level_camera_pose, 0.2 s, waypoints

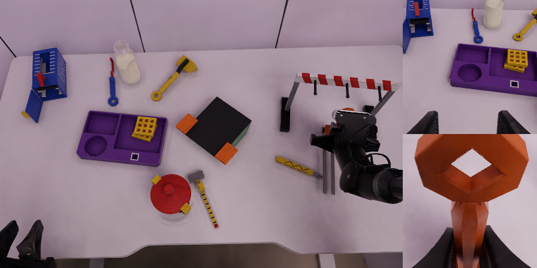R 304 755 382, 11 58 81, 99 1 -14, 14. L -306 573 111, -1 49 87, 100 -1 1, 35. Camera 850, -3 90 44, 100 3 0
R576689346511558581599501486014 L424643278499549587600499501035

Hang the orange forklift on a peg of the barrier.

R576688348511558581599500487000 L423644278498548588600500502036
